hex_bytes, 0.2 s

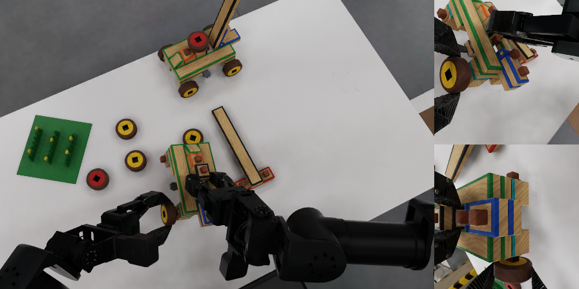R -38 899 223, -43 68 60, -90 -40 -19, 31. L -107 923 142, 55 75 37, 2 43 -90, 51. Camera 1004, 0 95 31, 100 0 0

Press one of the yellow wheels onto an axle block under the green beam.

800800800800800800FFF81380982182281E7E9E33
